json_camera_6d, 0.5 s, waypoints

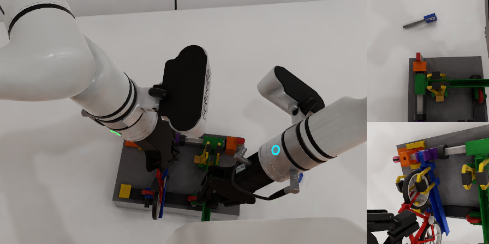R 38 120 633, -60 47 65, 79 46 39, 13. L -16 48 626, 30 36 88, -11 93 -35, 5. Camera 753, 0 -43 -91
{"right": {"position": [0.038, 0.120, 0.633], "rotation": [0.119, -0.752, 0.649, 0.793, 0.465, 0.394], "gripper": 0.013}, "left": {"position": [-0.016, 0.048, 0.626], "rotation": [0.947, -0.003, -0.322, -0.114, 0.931, -0.345], "gripper": 0.005}}

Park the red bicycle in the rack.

{"right": {"position": [0.038, 0.120, 0.633], "rotation": [0.119, -0.752, 0.649, 0.792, 0.466, 0.394], "gripper": 0.011}, "left": {"position": [-0.014, 0.049, 0.632], "rotation": [0.954, 0.002, -0.299, -0.111, 0.931, -0.347], "gripper": 0.000}}
